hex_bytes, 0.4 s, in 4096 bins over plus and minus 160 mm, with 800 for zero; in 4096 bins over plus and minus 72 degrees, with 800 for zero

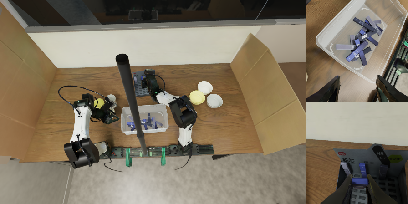R -59 829 656, -37 36 86, 93 17 33, 18. L -235 829 349, 65 75 16, 59 -35 -73, 49. Camera 1007, 0 88 48, 100 0 0

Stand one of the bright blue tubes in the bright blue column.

76181A9E17B67F7821F4676282B7798418059E274E
